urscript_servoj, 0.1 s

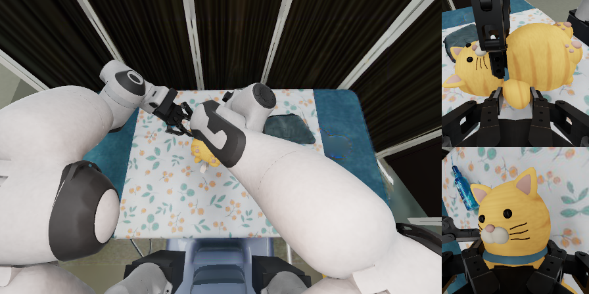R joints 42 15 -16 -124 47 149 -40, 546 43 165, 13 42 -90, -28 -86 -44, 71. L joints -6 27 11 -107 -51 99 96, 549 117 168, -27 -73 -63, -94 35 -2, 34. Camera 217 -5 854, 36 2 -93, 5 -100 0
servoj([0.7284, 0.2628, -0.2880, -2.1654, 0.8234, 2.5938, -0.6960]) # right
rq_move(42) # right
servoj([-0.1102, 0.4717, 0.1975, -1.8673, -0.8849, 1.7326, 1.6689]) # left
rq_move(152) # left

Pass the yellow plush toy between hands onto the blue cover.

rq_move(1) # right
rq_move(254) # left
